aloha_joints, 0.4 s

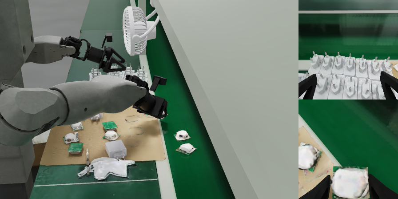R joints -34 -42 67 97 -51 -33 -3, 562 -30 46, 46 53 -71, 74 -67 -1, 51. L joints -31 3 2 -125 4 26 -1, 443 235 133, 93 -1 -37, -1 -100 0, 89. Camera 423 -1192 678, 8 89 -44, 100 -9 0
[-0.550, 0.053, 0.031, -2.185, 0.069, 0.447, -0.010, 0.99, -0.587, -0.730, 1.170, 1.697, -0.882, -0.576, -0.054, 0.57]

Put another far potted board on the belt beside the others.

[-0.550, 0.053, 0.031, -2.185, 0.069, 0.447, -0.010, 0.99, -0.683, -0.654, 1.178, 1.470, -0.831, -0.641, 0.084, 0.50]
